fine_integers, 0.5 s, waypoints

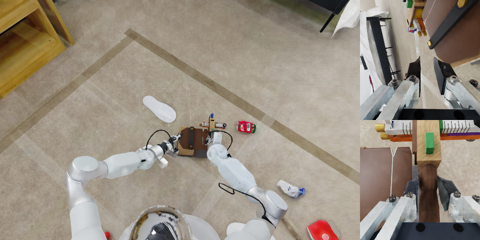R 619 -256 130, 60 -5 -80, -10 -100 -1, 24. L 603 -69 203, 62 -65 -43, -26 35 -90, 19. Camera 80 -30 1531, 43 -2 -90, -1 -100 2
61882,-25561,13050,29527,-1499,9963,2367,60301,-6852,20336,-8110,22040,-13597,1870

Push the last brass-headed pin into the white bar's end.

61560,-25392,12257,29525,-1506,9967,0,60324,-6840,20327,-8073,22043,-13592,1856
